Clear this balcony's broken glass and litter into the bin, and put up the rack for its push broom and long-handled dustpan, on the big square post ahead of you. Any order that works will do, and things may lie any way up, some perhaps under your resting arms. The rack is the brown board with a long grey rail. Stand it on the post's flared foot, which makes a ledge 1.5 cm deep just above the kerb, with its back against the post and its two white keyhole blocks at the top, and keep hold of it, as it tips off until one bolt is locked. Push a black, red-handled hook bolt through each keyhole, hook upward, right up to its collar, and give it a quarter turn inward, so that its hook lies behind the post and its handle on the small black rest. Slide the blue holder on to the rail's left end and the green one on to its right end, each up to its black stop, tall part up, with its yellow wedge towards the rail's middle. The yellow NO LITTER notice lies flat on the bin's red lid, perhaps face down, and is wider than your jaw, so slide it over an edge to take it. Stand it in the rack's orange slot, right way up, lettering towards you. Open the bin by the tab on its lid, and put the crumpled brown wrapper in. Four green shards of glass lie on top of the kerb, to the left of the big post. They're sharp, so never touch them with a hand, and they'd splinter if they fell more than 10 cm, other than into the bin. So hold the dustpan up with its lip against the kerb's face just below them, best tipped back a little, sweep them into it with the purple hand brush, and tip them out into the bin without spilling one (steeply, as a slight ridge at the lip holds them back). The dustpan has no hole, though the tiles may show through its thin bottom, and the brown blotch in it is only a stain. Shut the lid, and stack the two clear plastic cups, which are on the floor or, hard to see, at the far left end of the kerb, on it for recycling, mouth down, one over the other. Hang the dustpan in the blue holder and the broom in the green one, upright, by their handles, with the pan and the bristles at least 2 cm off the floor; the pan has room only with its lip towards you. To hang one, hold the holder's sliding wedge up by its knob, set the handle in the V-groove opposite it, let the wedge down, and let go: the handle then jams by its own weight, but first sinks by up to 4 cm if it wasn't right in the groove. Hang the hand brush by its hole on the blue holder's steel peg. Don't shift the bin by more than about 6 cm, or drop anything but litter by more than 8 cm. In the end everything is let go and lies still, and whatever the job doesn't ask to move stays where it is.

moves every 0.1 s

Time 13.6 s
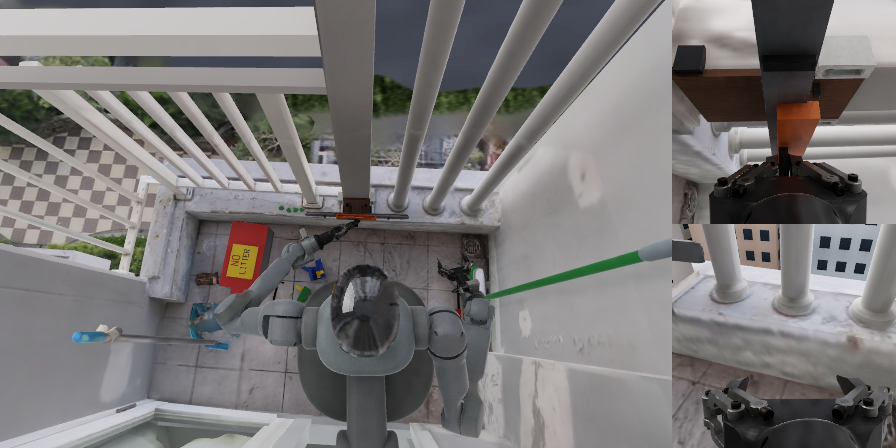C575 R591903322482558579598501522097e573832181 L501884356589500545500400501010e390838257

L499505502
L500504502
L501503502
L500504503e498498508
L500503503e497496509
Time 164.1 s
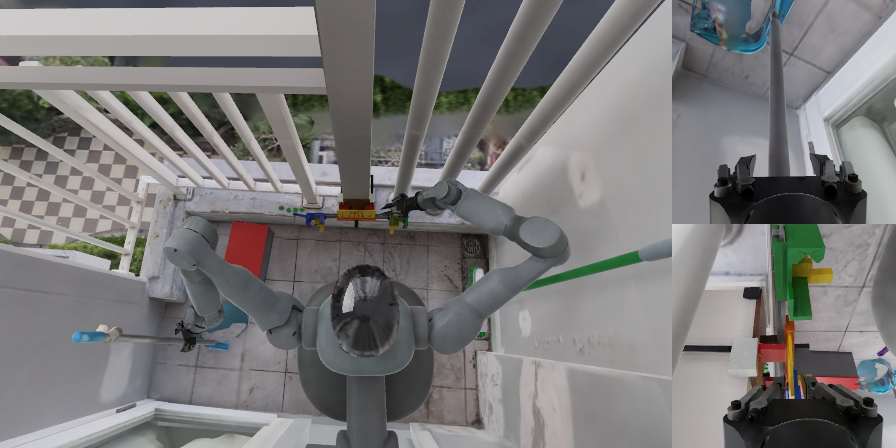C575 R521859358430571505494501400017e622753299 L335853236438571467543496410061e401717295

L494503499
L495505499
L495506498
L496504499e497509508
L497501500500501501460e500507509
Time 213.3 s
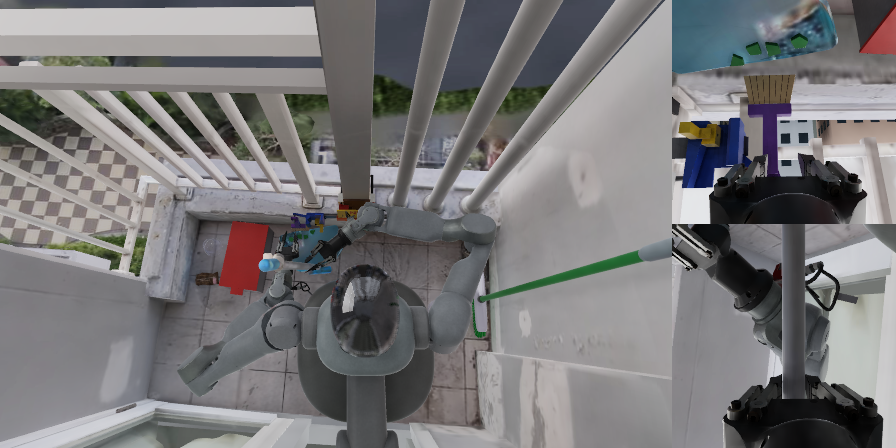C575 R449833297420515442559512420023e596806318 L430880346505539592400500506034e377807214

L493498498
L492499498
L495499499
L497500500
hold
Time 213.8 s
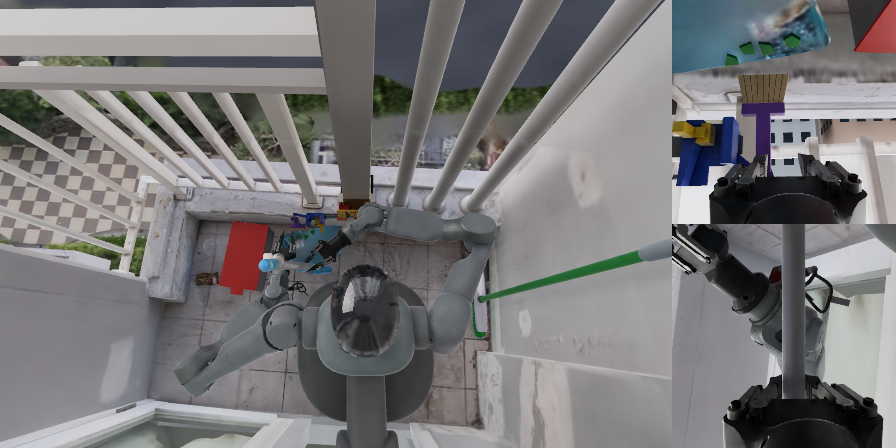C575 R449833297420515442559512420023e596806318 L427880346506539592400500506034e376803214

hold
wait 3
L499498497494498496528
L498496494488495491528
L501489495488495489519
L501489494488494489505
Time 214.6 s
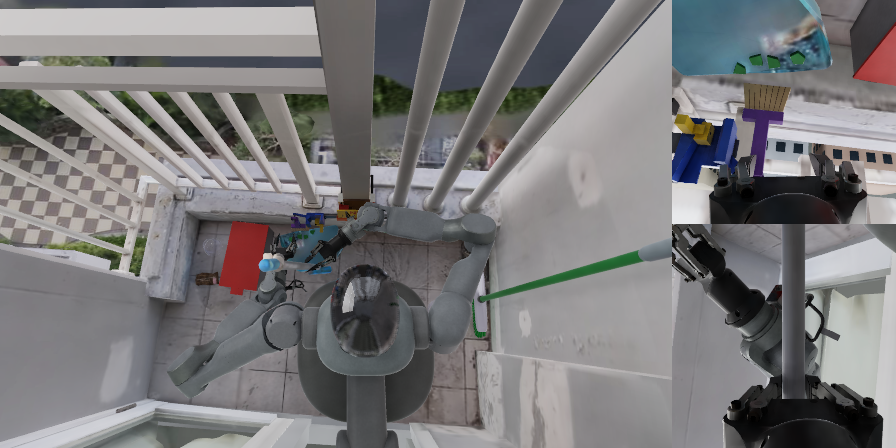C575 R449833297420515442559512420023e596806318 L426880343505554584401513498061e374798214

L501490493487494489500
L501489493487494489500
L500489493488494489500
L500489492488494489500
L499490491488494489500
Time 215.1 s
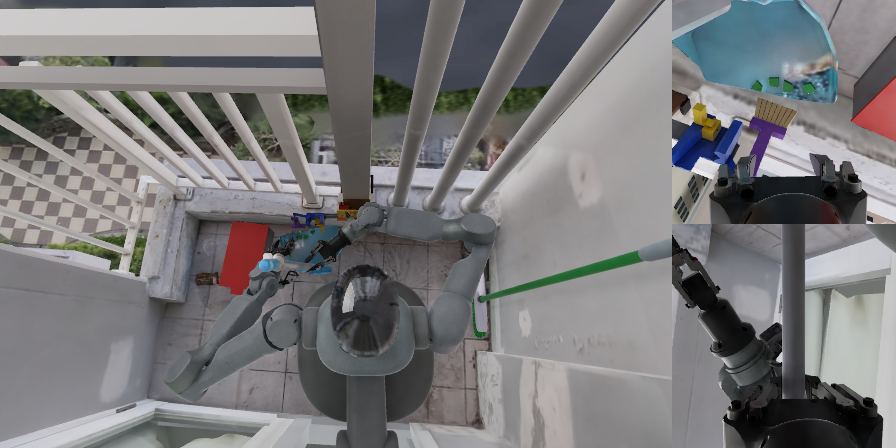C575 R449833297420515442559512420023e596806318 L426877337510573568407531480061e374795211

L499489492489494488500
L498490491488494488500
L497490490488495489500
L497490491488495489500
L496491490488494488500
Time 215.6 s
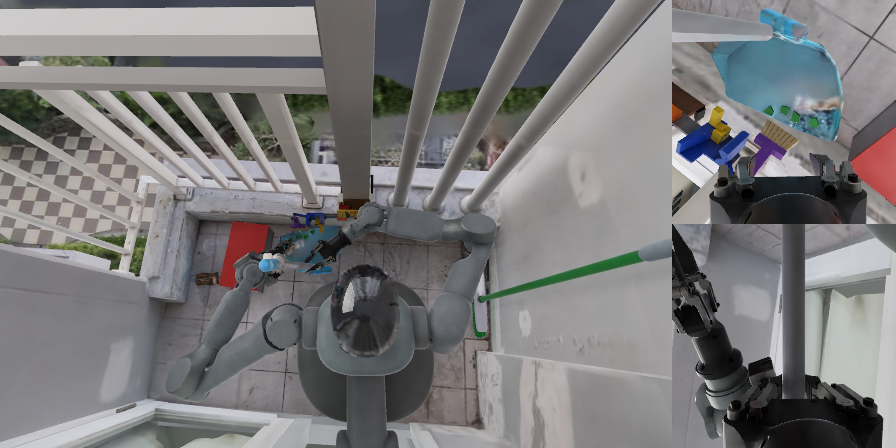C575 R449833297420515442559512420023e596806318 L426873330522584550419544462061e375796210

L497490491488495489500e492489509
L497491490487496489500e489484512
L498492489487497489500
L498493490487496489500
L500492490486496489500
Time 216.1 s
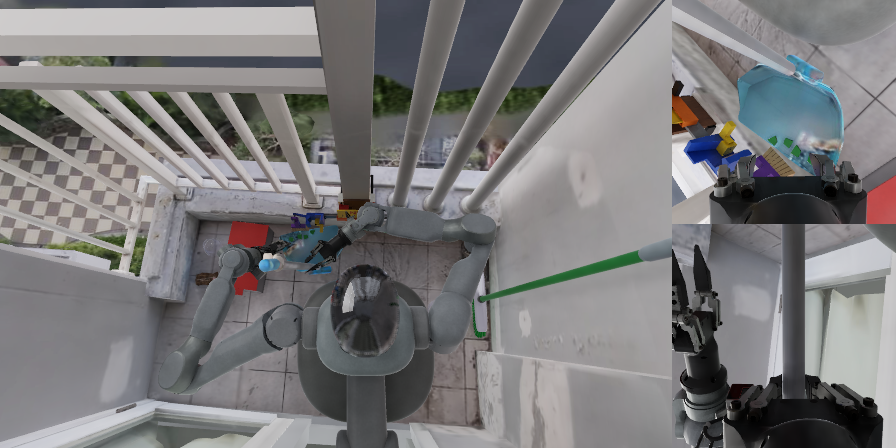C575 R449833297420515442559512420023e596806318 L428869324539587531433550444061e371791215

L501492490486497489500
L502491490486497490500
L503491490485497490500e490485520
L505488491485498490500e490486521
L504487490485498490500
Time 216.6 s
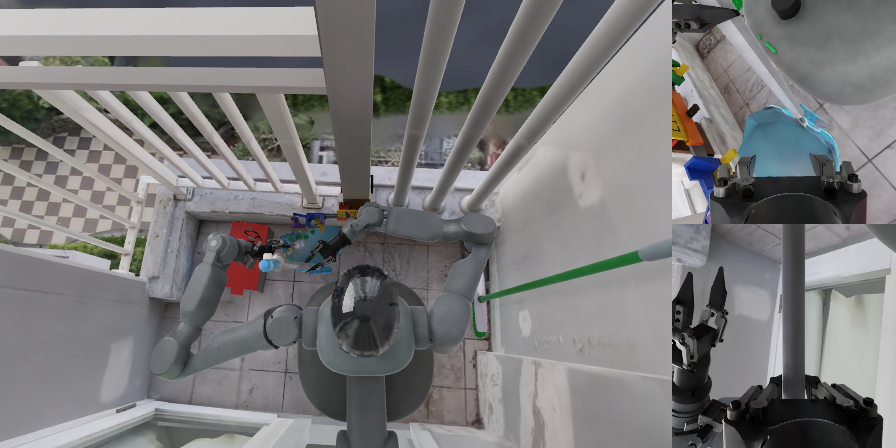C575 R449833297420515442559512420023e596806318 L432862318556583509446544428061e366785225

L505485490485498490500
L505483490484497490500
L506482490484497491500
L507483489485498491500
L511487490486498491500
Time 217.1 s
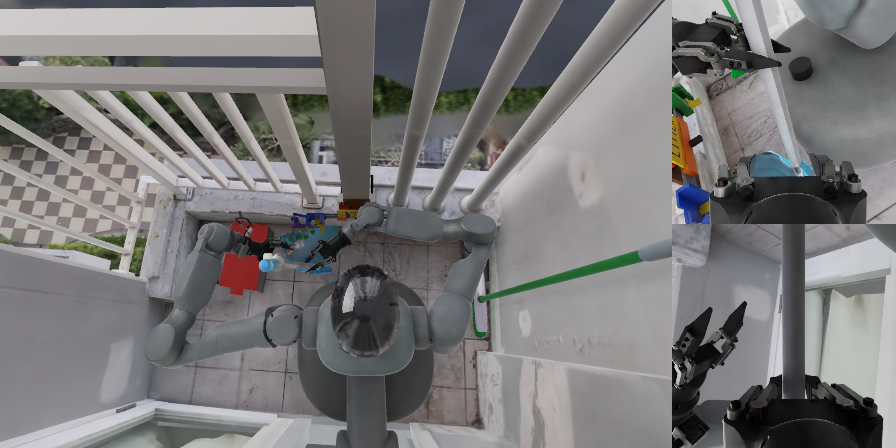C575 R449833297420515442559512420023e596806318 L437853312570570489457531415061e364781234

L511492491487498492500
L509496491490499494500
L507499493492499496500
L508500494494499497500e498491509
L507500495495499497500e498491508
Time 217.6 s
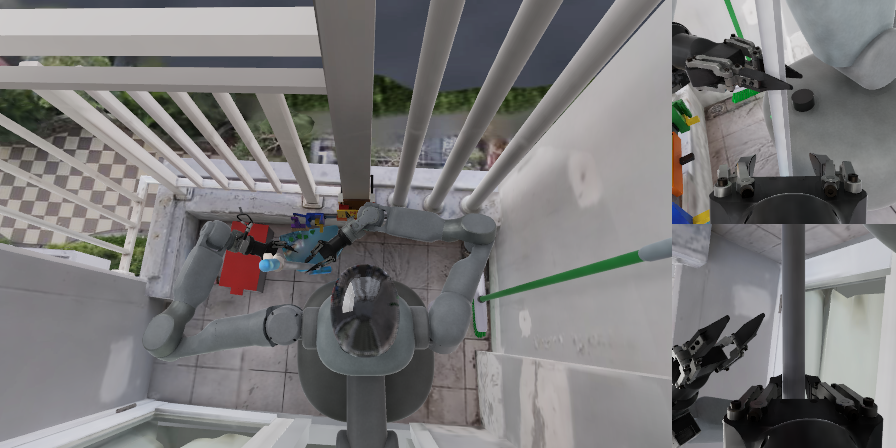C575 R449833297420515442559512420023e596806318 L442850308577561481462521410061e363778239

L506499496496500497500
L506500496496500497500
L506500495495500497500
L505500495495499498500
L503501497
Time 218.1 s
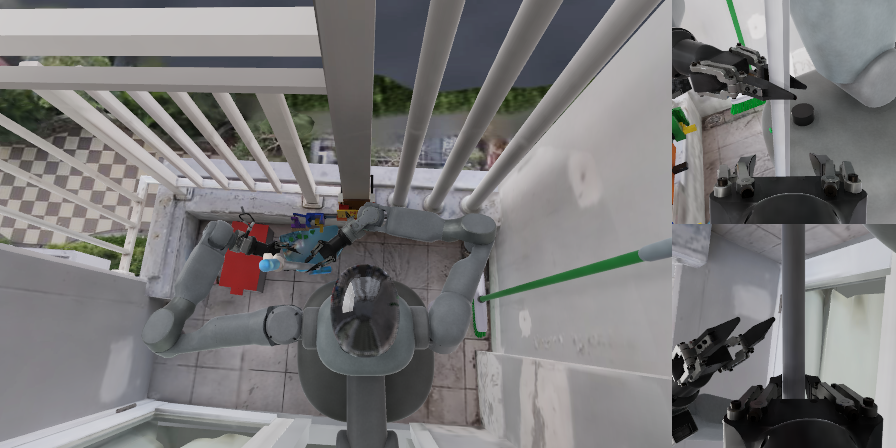C575 R449833297420515442559512420023e596806318 L445850307580556478464516408061e362777242

L501501498
hold
hold
L510508497
L520517494
L523518491498502500500
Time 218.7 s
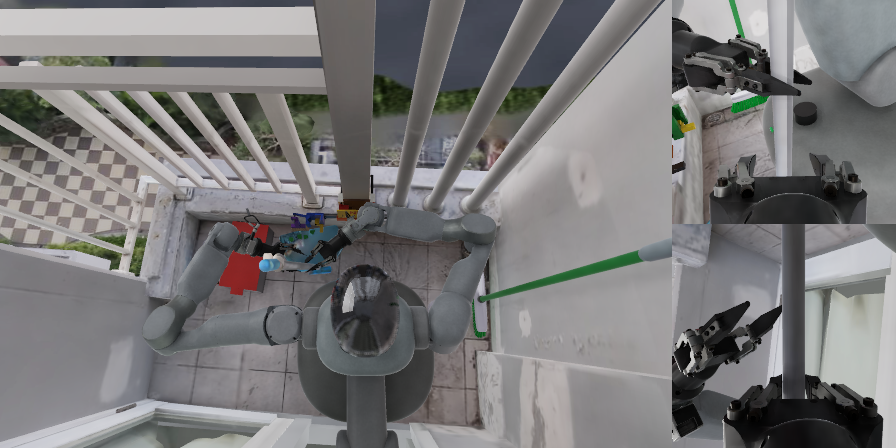C575 R449833297420515442559512420023e596806318 L450854306580556478464515408061e362776244

L519515492
L514511495
L512508494
L511507495
L509506495
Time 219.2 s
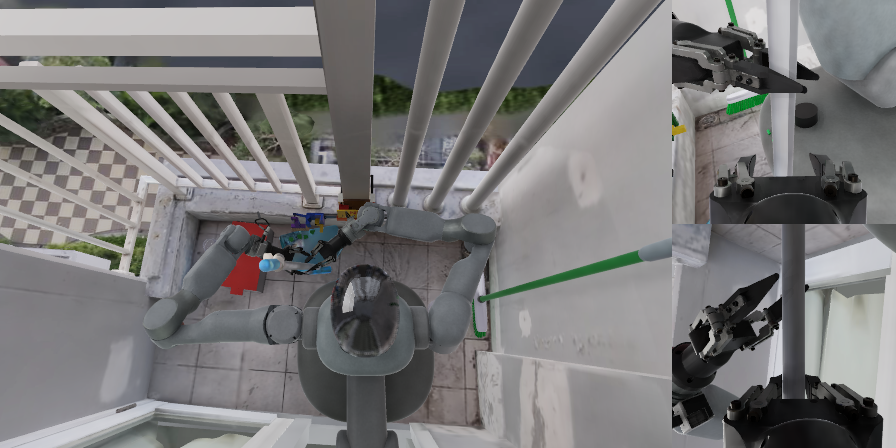C575 R449833297420515442559512420023e596806318 L456859304580556477463514408061e362776249

L506504496
L505503497
L506504497
L507504497
L507504496
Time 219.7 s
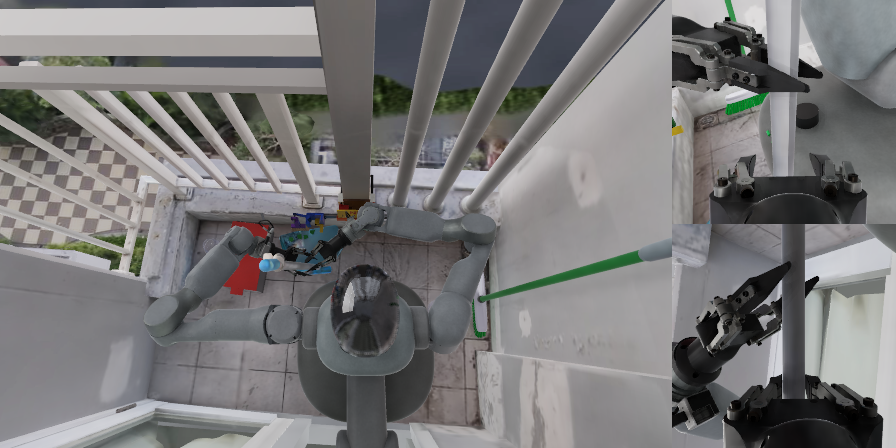C575 R449833297420515442559512420023e596806318 L459861303580556477463514408061e362776250

L506503497
L503502497499500500460
L501500498499500500460
L501500499500500500460
L500500499500500500468
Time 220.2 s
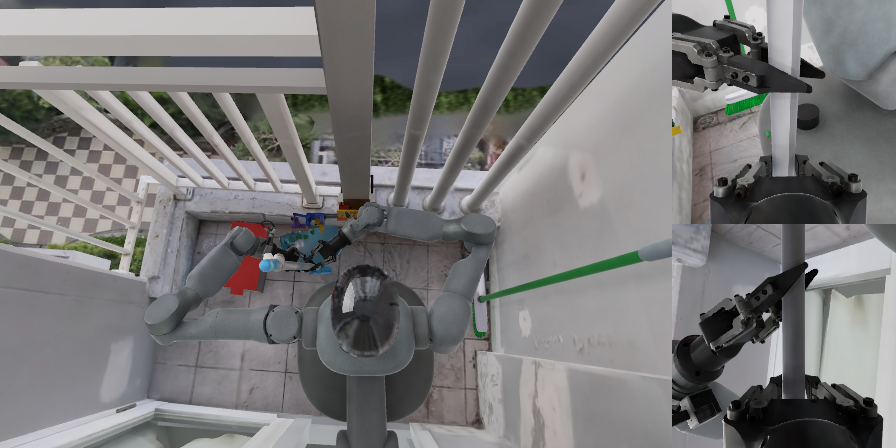C575 R449833297420515442559512420023e596806318 L460862303580555477463514408023e362776251

L500500498500500500478
L500500498500500500478
L500500499500500500478
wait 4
R500500500500501500530
R500500500500501500530
R500501499500500499526
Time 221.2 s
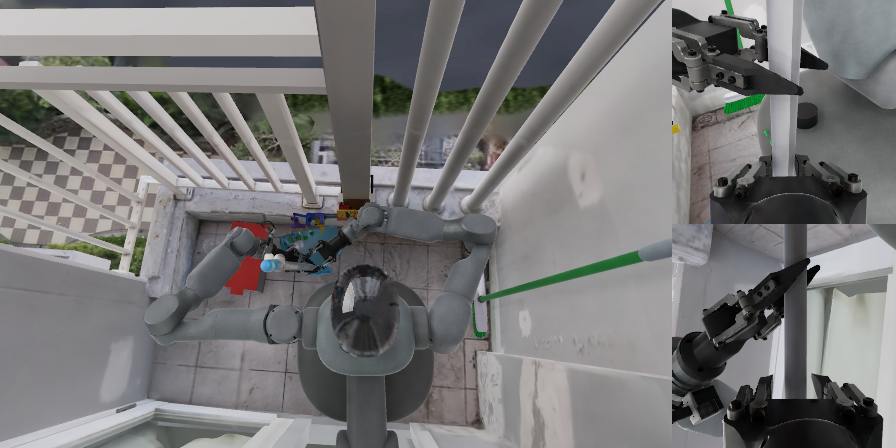C575 R449832297419515443559512420047e596806318 L460862302580556476463513408023e362776251

R501502499500500499509 L501498500
R501502499 L501498500
R500502500 L501498501
R500503500 L501499501
R501503500 L501499501
R511501508
R522499516
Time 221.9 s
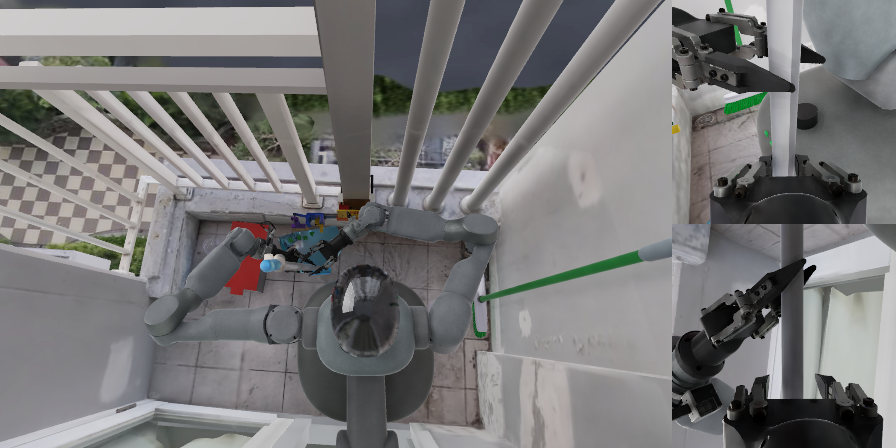C575 R450832297420514442559512420051e597806318 L460862302580556476463513408023e362776251

R527498523
R527498523
R526499522 L494496494499492500490
R526499522 L487494486498484500490
R516500515 L482495485498481500490
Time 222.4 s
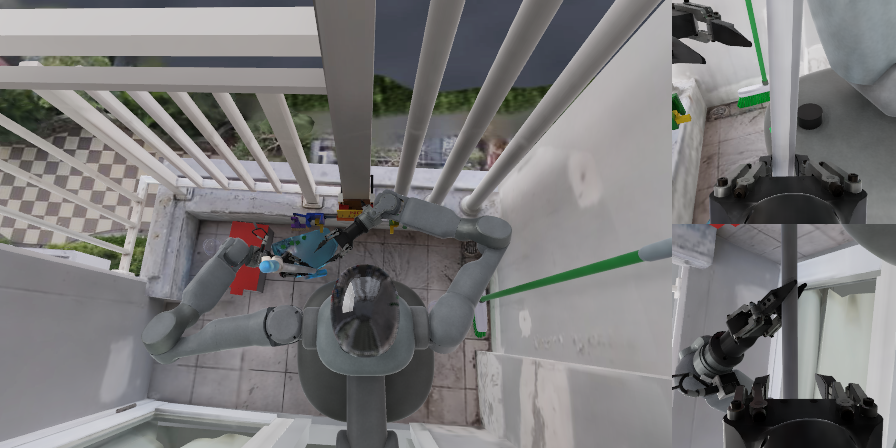C575 R464829308419515443559512420051e605801314 L456861299582555488478512403023e364775236

R506502507 L483494490498481500490
R502503500 L480494497499481500490
R502503500 L478495499499481499490
R501503500 L477495505499480499490
R501503499 L475496508499480500490e523503458
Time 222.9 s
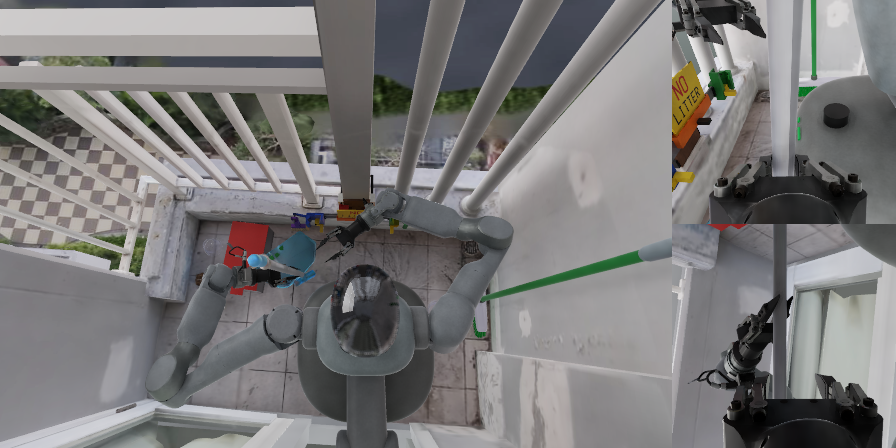C575 R465829309419515443559512420051e606801314 L445858300582555516513510401023e373774209

R501502500 L473496513499481500490e522506465
R501502500 L473496516499481499490
R501502500 L471497520499481499490
R501502500 L469497522500481500490
R501502500 L480498515500488500490
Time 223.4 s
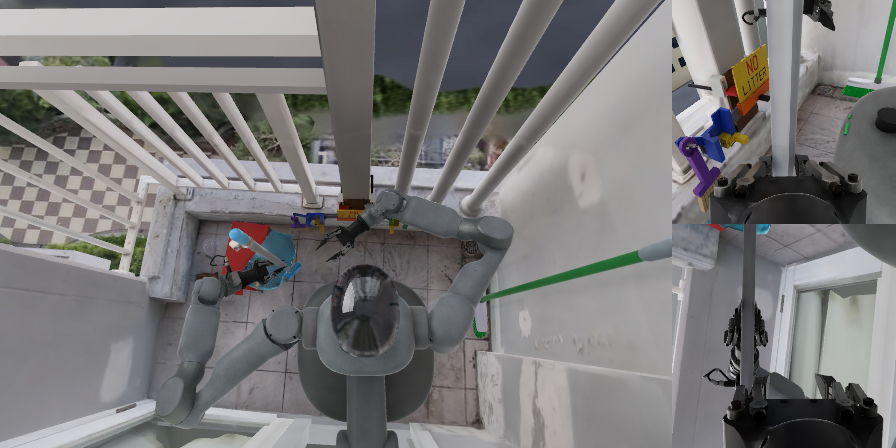C575 R465829309419515443559512420051e606801314 L431856309573554541544508411023e381775197

R500502500 L481498514500489500490
L475498521500485499490
L478498517500487500490
L478499516500488500490
L474497520500485499490
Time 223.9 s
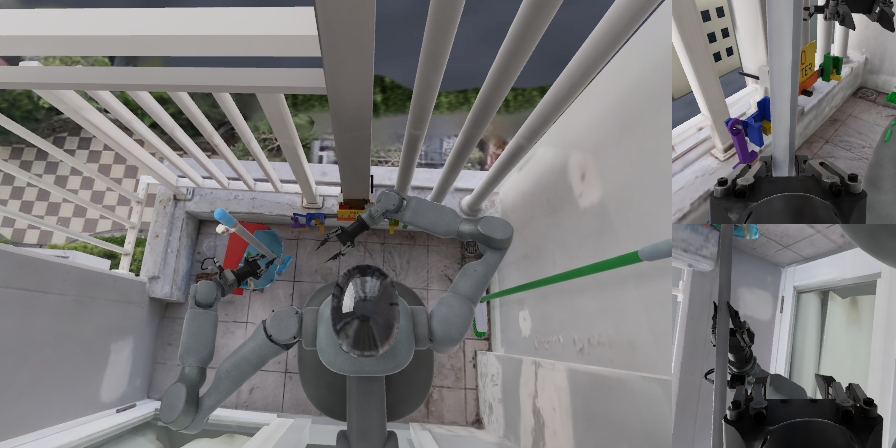C575 R465830309419515443559512420051e606801314 L421855318562554557564507423023e383776194

L478498516500488500490
L477499514500488500490
L472497518500484499490
L478498513500488500490
L479498512500489500490e507510493
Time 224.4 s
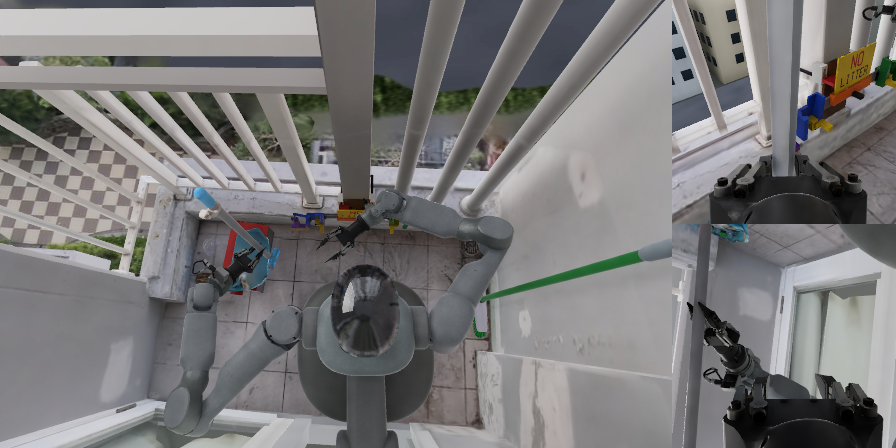C575 R465830309419515443559512420051e606801314 L409855326548554569580506440023e386778191

L472497516501485499490e508513493
L479497512501488499490
L479499509500488500490
L472497513501484500490
L480497509501489500490
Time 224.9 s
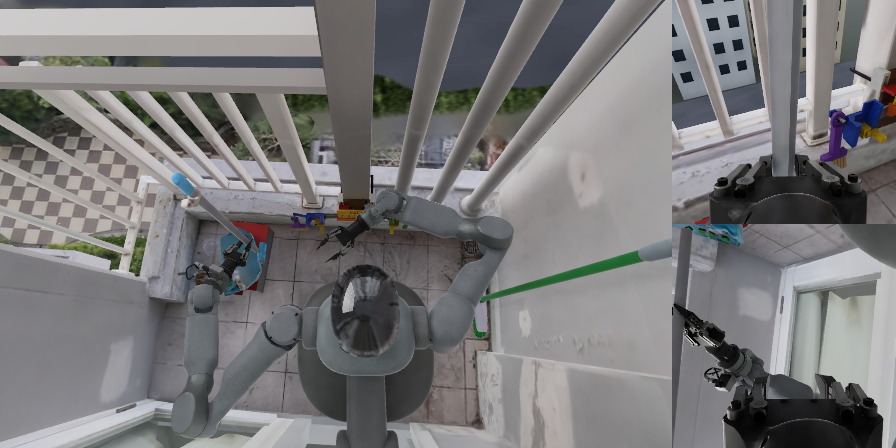C575 R465830309419515443559512420051e606801314 L395854333529553580592506462023e389783188

L481498509500489499490
L471498512500484499490
L479498508501489500490
L481497506501489500490
L471497508501484499490
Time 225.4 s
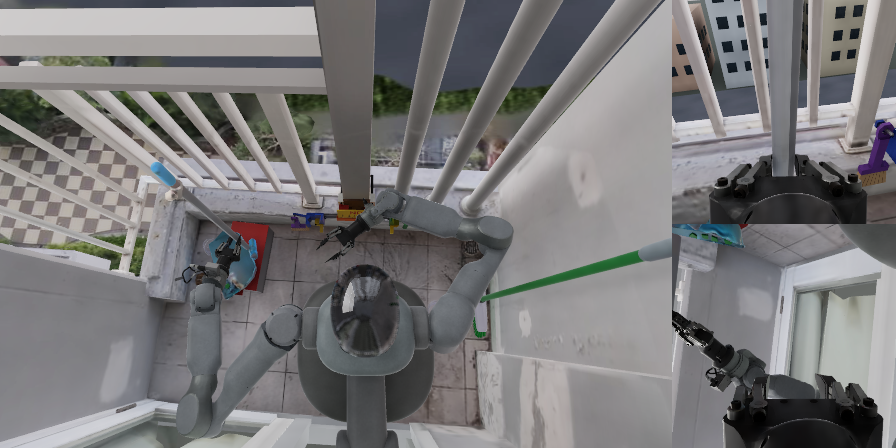C575 R465830309419515443559512420051e606801314 L382853338509553584599505486023e390787188

L480497505501490499490
L481497503501490500490
L469497501501483500490
L480497501501489500490e507514498
L482497499501490499490
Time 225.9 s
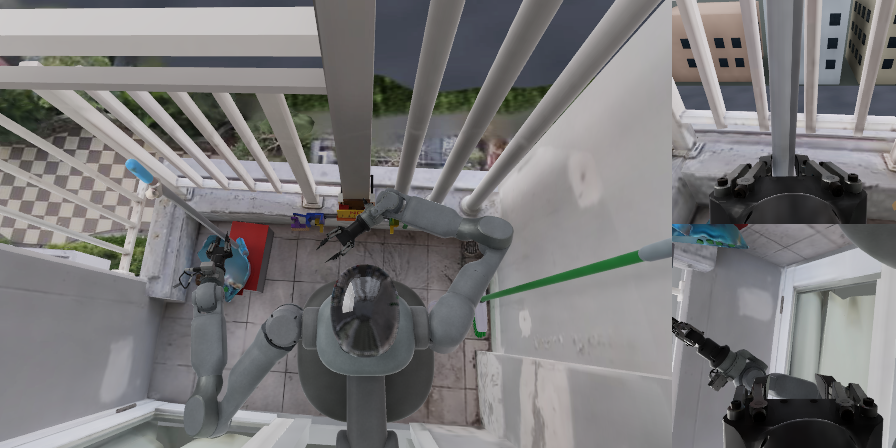C575 R465830309419515443559512420051e606801314 L370852339491552585600504509023e393793187

L471496496501485500490
L479497496501489500490
L482495495501490500490
L472495491501485500490e504505499
L478496493501489500490e500498499
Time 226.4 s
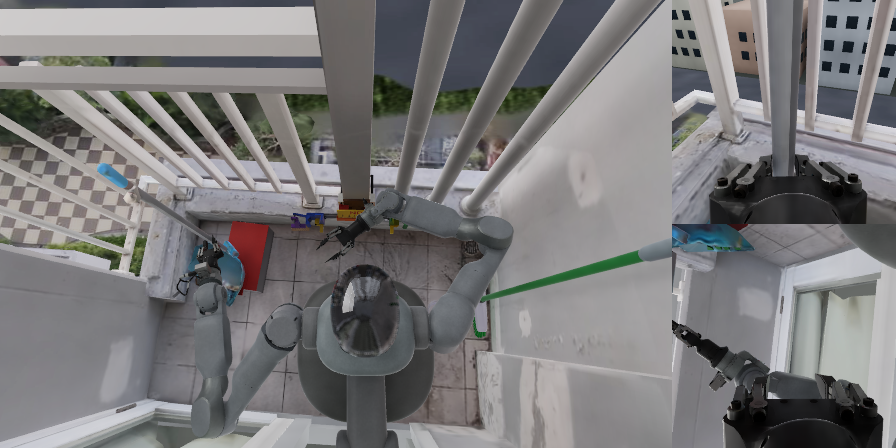C575 R465830309419515443559512420051e606801314 L356851335471552581594503533023e396798186

L481495492501490500490
L473493488501485501490
L477494490501488501490
L481494489501490500490e500497499
L475494483501486500490e500496498
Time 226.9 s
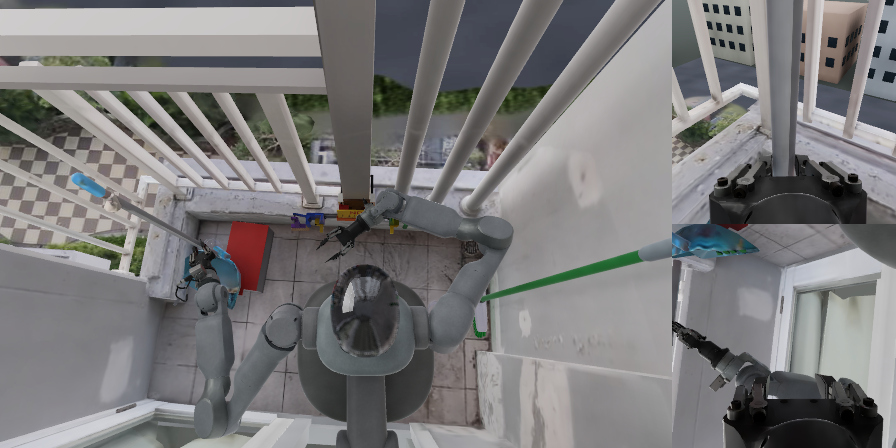C575 R465830309419515443559512420051e606801314 L344850328453551572584501554023e398800185

L477494485500489501490
L480493485501489501490
L474493479501486501490
L478494483501488501490e501501499
L479494482501488501490e499499500
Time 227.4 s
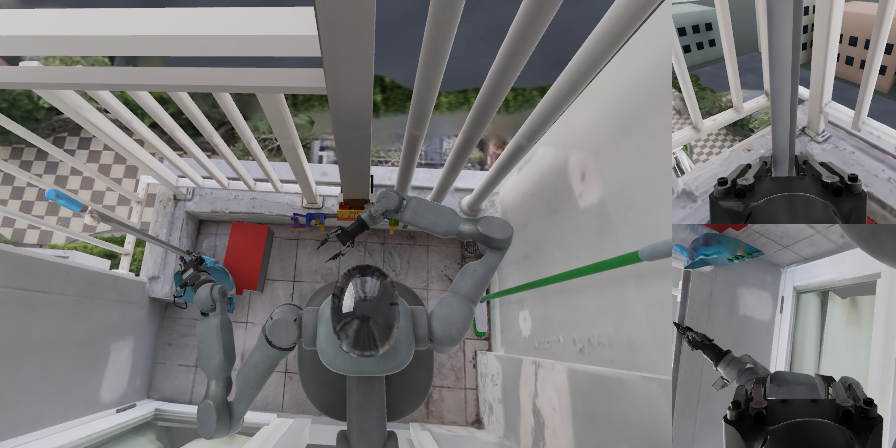C575 R465830309419515443559512420051e606801314 L332848319438551560570501571023e399802185

L476494478501486501490
L479494481501488501490
L480495480502488501490
L478496473502485501490
L482498477501488501490e502505501
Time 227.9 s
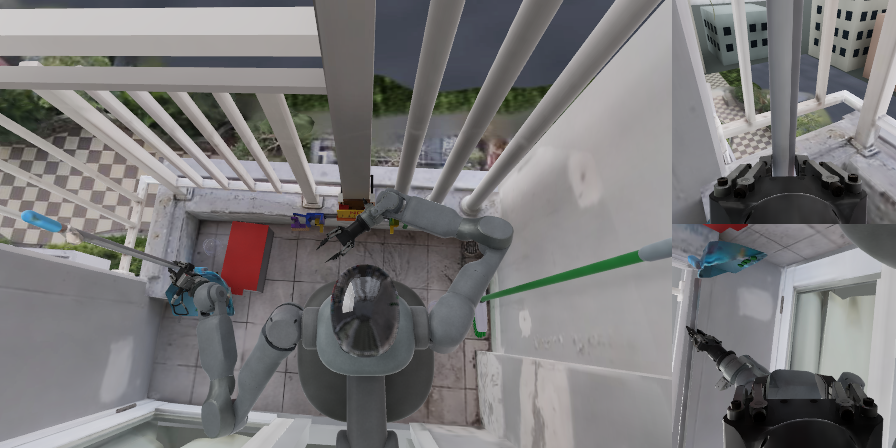C575 R465830309419515443559512420051e606801314 L322847307425550544551500586023e401806185

L485499478501488500490e501506502
L483500471500485500490
L487500478501488501490
L488501477501488501490
L486502470501485501490
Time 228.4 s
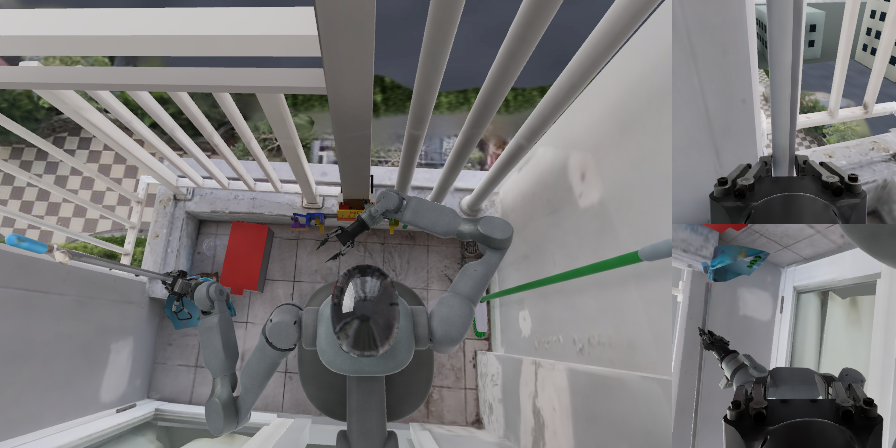C575 R465830309419515443559512420051e606801314 L315847294417549526529499596023e402811187

L489502476500488501490
L492504476500489501490
L492504469501486501490
L493504473501488500490
L495505474500488501490
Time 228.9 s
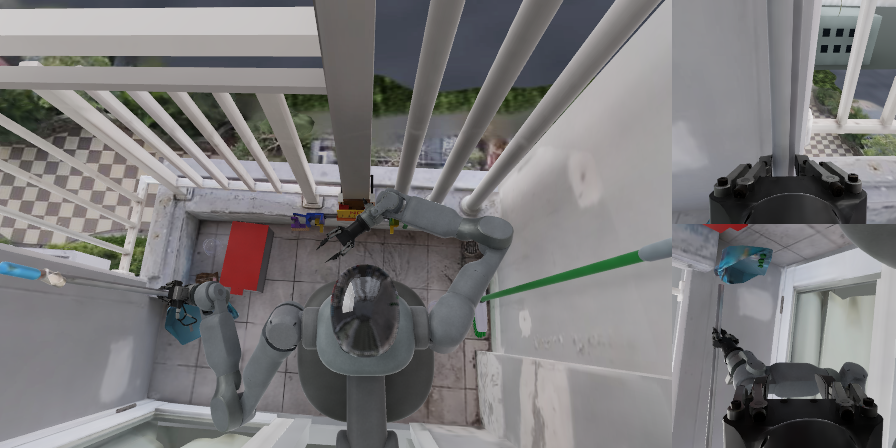C575 R465830309419515443559512420051e606801314 L311850280413549507506497600023e405816188

L496505472500487501490
L497506473500488500490e510517505
L498502486500494501490e508513504
L498502488500495501490
L498502486500494501490
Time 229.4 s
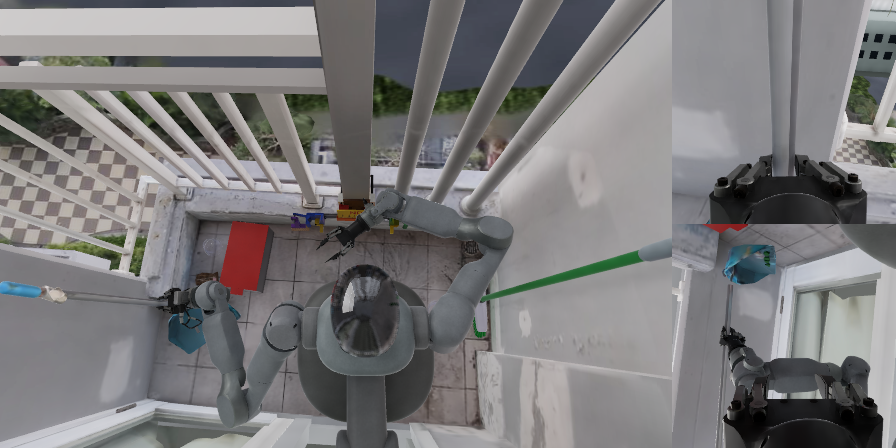C575 R465830309419515443559512420051e606801314 L311852270413549493490497599023e407821190

L498503485500494501490
L499502488500495501490
L499501490500496501490e508511504
L498500492500497501490e508513505
L499501492500497500490
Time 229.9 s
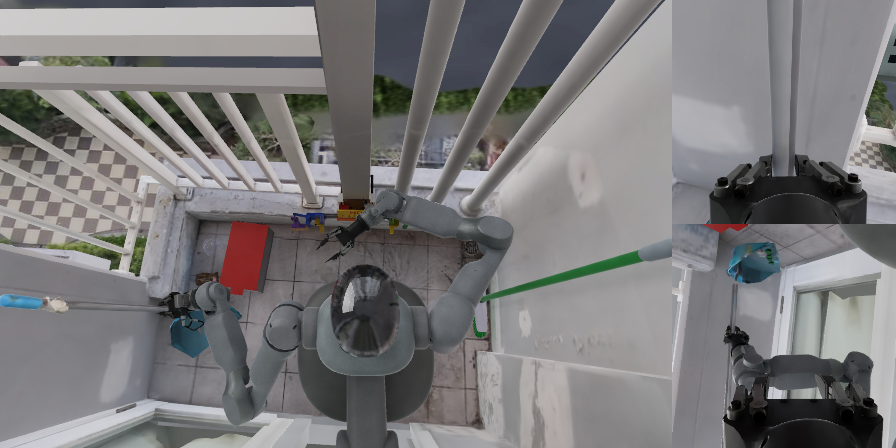C575 R465830309419515443559512420051e606801314 L311854265414549487483496598023e410825191

L498499492499497501490
L498499492499497501490
L498500493e507511505
L498499496e507510504
L498498498
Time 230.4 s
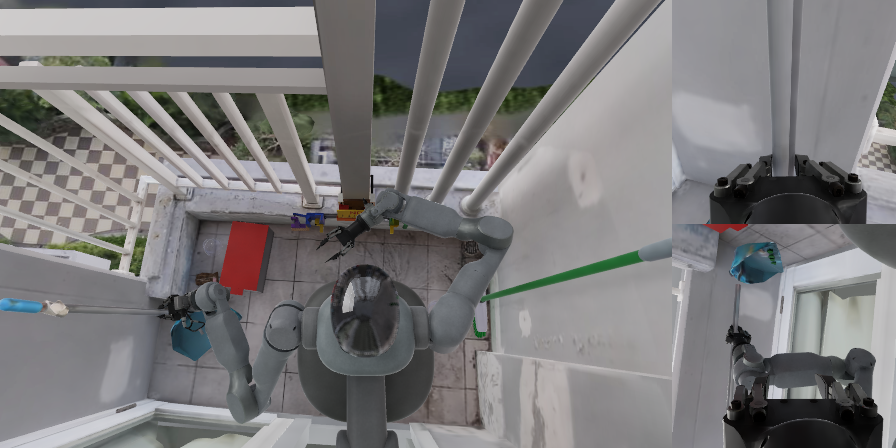C575 R465830309419515443559512420051e606801314 L311854262415549484480496598023e413828192

L498497500
L498498500
L498498500
L498498500
L499498500
L499498500
hold
L499498500
L499498500
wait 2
L499512500
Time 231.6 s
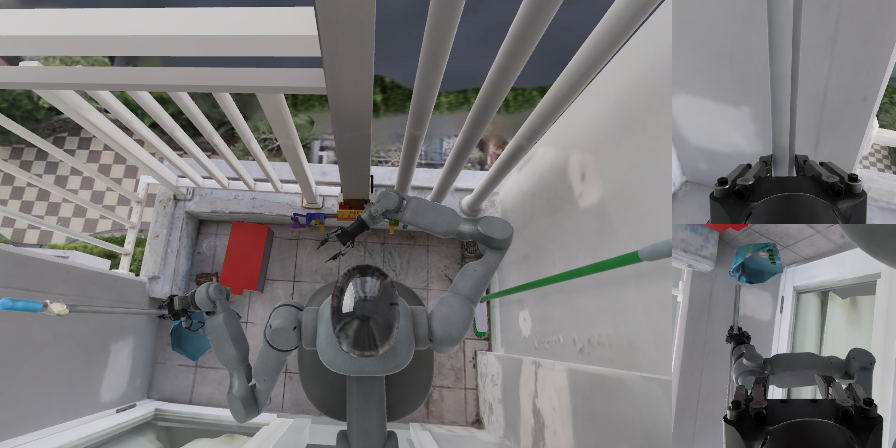C575 R465830309419515443559512420051e606801314 L310854262414548484480496598023e413829193

L499525500
L501536498
L501536498e514515507
L501535498e515516508
L502537498
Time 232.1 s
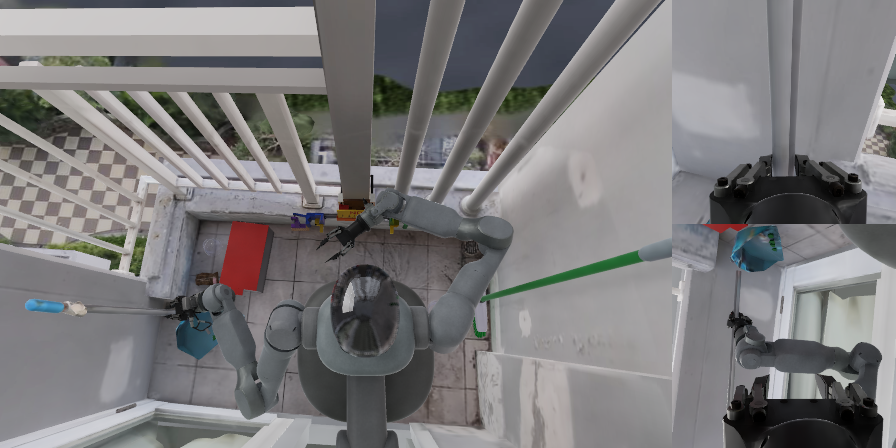C575 R465830309419515443559512420051e606801314 L310870262414548484480496598023e418833194

L501535498
L501533499
L501521498
L500518498
L499518499
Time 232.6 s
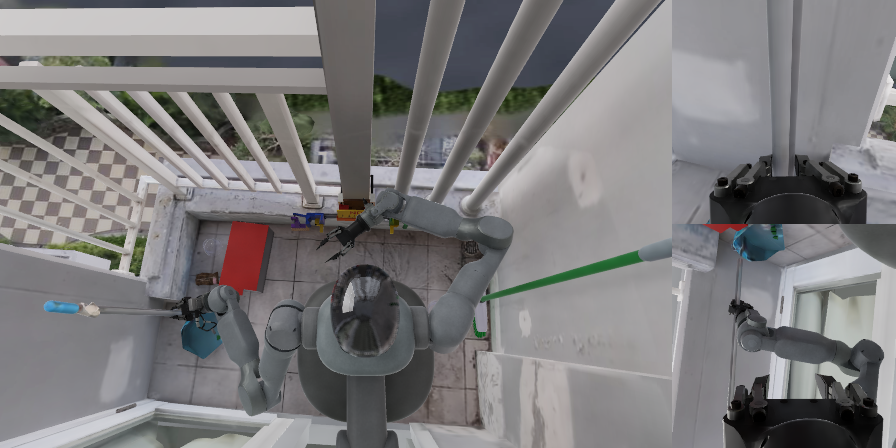C575 R465830309419515443559512420051e606801314 L310882262414548484480496598023e420836196

L501520499
L501515498
L501512499
L500511499
L500509499
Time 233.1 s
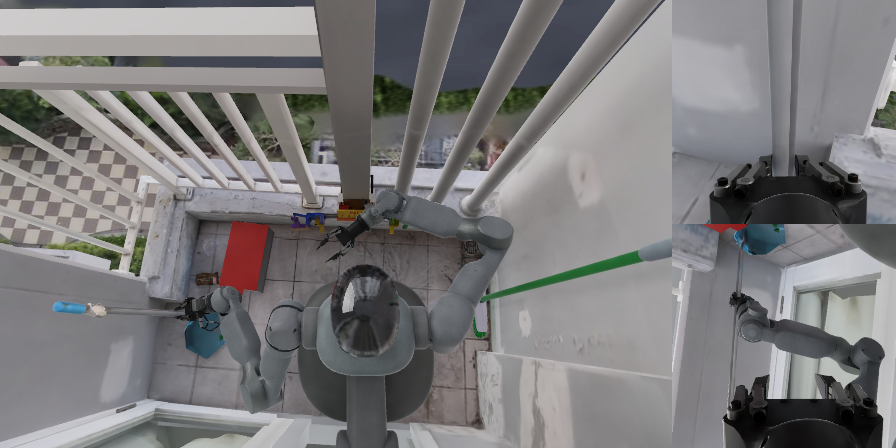C575 R465830309419515443559512420051e606801314 L310889262414549484480497598023e420837197

L500507499
L501507499
L501508500e495498500
L501508499e494497500
L500505499
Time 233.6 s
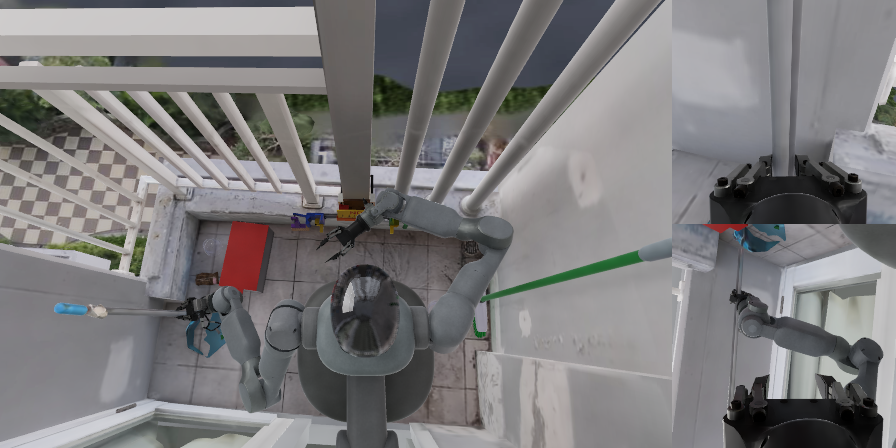C575 R465830309419515443559512420051e606801314 L310891262414548484480496598023e420837197

L501503498
L501502499
L501503499
L501503499
L501502499
L501502499
L501502499
L501503499
L501503499
L501502499
L501502499
L501502499
L501504499
L501506499
L501506499
L501506499
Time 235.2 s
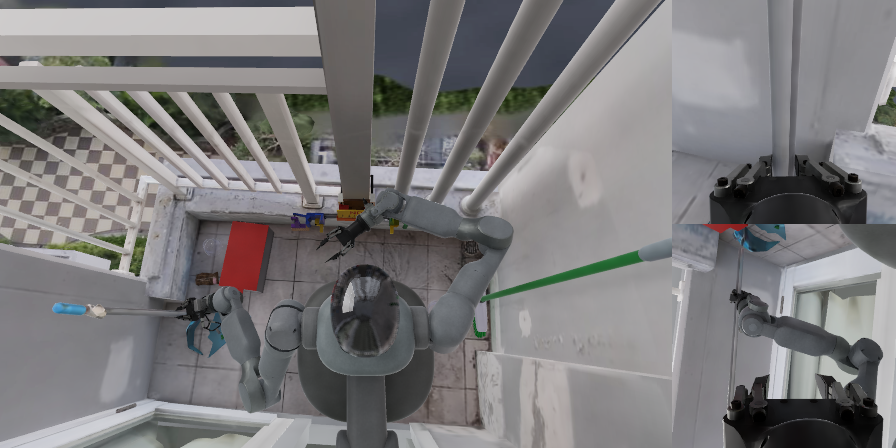C575 R465830309419515443559512420051e606802313 L310891263414548484480496598023e419837197

L501506499
L502506499
L502506498
L502506498
L502506498
L502506499
L502506499
L502506498
L502506498
L502506498
L503506498
R491495502494504503483 L503506498500499499530
R481491505489509506483 L502506498500499499530
R478492505486511508488 L515497501500499499526
R480490506486511508500 L526487505500500500509
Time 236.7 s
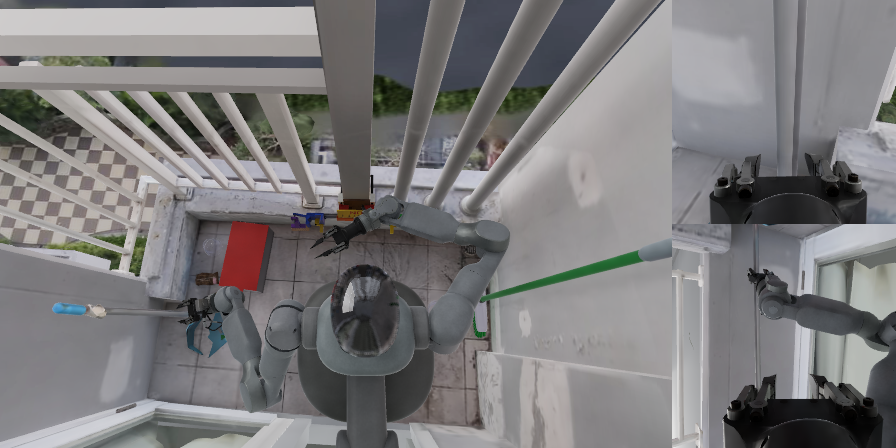C575 R458827312412500453547503412036e605808311 L313891262414548483479497598051e420837197

R482491507486511507500 L532483510
R483490508487511507500 L532482508
R485492509487511507500 L528484510498503502492
R486492510486511506500 L524488511495506504492
R488494511485510506500 L521495510492510507495
